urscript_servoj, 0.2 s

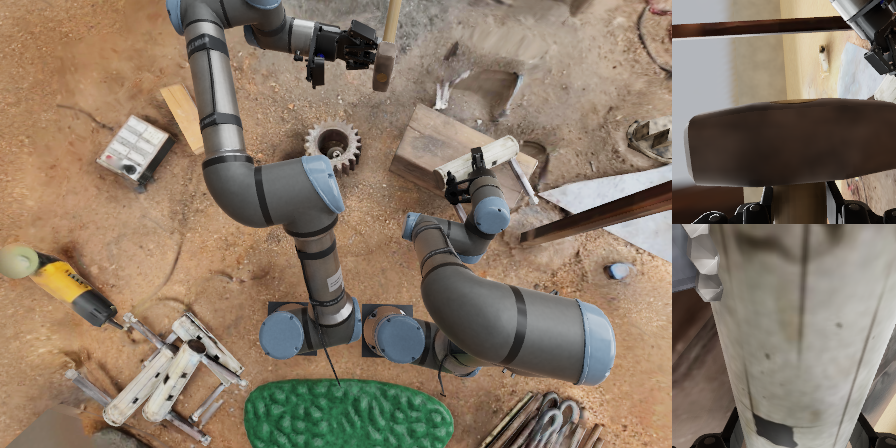R joints -102 -101 -138 18 87 241, 508 -405 183, 73 -20 -66, 68 34 65, 71. L joints -77 -130 -42 -180 22 265, 649 -93 469, -15 -99 -5, 6 5 -100, 37. Camera 98 3 1133, 21 2 -98, 2 -100 -1
servoj([-1.7779, -1.7646, -2.4110, 0.3156, 1.5240, 4.2137]) # right
rq_move(50) # right
servoj([-1.3467, -2.2690, -0.7413, -3.1330, 0.3820, 4.6289]) # left
rq_move(147) # left

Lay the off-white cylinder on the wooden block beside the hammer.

servoj([-1.7780, -1.7752, -2.4129, 0.3265, 1.5243, 4.2135]) # right
rq_move(168) # right
rq_move(255) # left
